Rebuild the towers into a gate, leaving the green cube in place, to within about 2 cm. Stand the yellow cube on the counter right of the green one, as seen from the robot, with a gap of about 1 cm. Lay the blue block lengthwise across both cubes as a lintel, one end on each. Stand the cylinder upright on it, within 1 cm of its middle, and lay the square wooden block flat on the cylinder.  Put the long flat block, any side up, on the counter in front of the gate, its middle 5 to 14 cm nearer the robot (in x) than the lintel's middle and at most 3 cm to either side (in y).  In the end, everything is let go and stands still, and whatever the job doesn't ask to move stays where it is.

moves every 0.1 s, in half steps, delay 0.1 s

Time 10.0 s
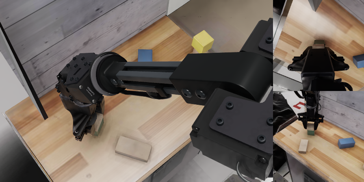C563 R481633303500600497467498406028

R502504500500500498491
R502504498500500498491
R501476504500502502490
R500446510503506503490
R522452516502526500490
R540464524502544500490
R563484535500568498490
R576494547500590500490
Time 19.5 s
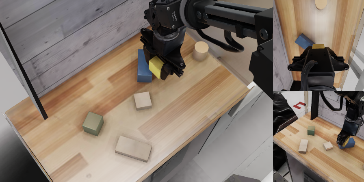C563 R508627327497600500436498577029

R399528430500482500490
R421552440500484498490
R440570452500486498490
R470544474500492498490
R486510493
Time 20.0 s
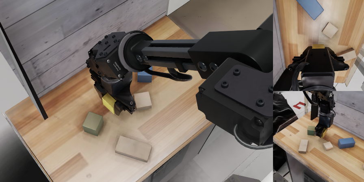C563 R489637314497600500429498571029

R492496502
R494496501
R494496501
R494496501
R494496501
R494496501
R494496501
R494496501
R494496501
R494496501
R494496501
R494496501
R494496501
R486498503503500503490
R480502502501500506490
R487508499
R496514499
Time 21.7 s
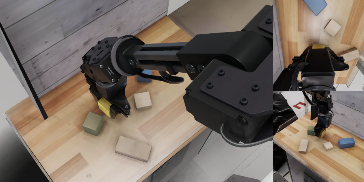C563 R487637314497600501428497570029

R501518496
R501518494
R501512494500500498514
R501508496500500498506
R499504496
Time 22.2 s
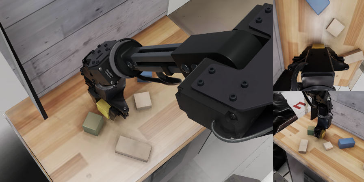C563 R487639314496600502429496570034

R501504496
R501504496
R501504496
R501504496
R498480498498498500515
R494456501500498502515
